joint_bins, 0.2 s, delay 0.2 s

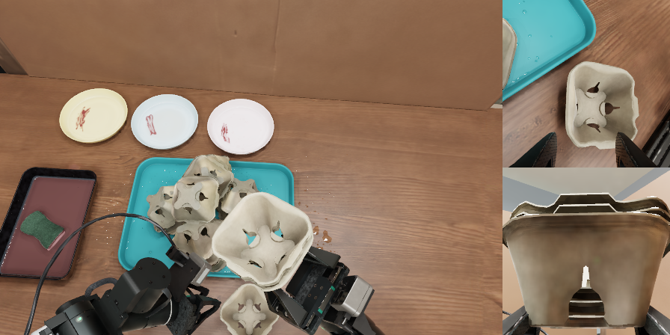R joints 27 47 7 82 -27 19, 173 -76 374, 39 71 58, 86 -51 4, 59. L joints -44 50 23 -19 17 -21, 149 31 124, 26 -69 -68, -58 -67 45, 38. Camera 51 -42 847, 47 2 -88, 7 -100 2

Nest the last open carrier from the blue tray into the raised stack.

128 128 128 128 128 128 146 126 137 125 139 126 128 103
